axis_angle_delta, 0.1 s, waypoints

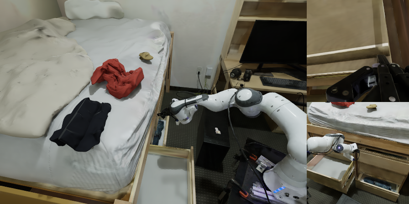R 834 -122 -449, 78 16 -61, -17 98 5, 0. Camera 340 667 484, 43 -62 -65, -82 -57 0

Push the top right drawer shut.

position: 3.6 0.5 -0.9; rotation: -0.51 -0.82 -0.28 3.9
